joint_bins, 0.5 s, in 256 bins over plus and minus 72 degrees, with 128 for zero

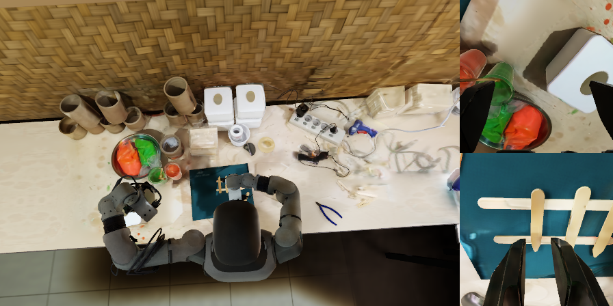R joints -76 -22 73 7 -42 -19 79, 250 8 29, 17 0 -99, -4 100 -1, 19. L joints -86 117 -77 12 -16 -66 -88, 164 333 193, -1 0 -100, -67 74 0, 81. Camera 45 23 1089, 30 0 -95, -3 -100 -1

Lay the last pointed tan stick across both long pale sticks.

122 123 126 177 206 92 144 92 128 128 128 128 128 128 128 254
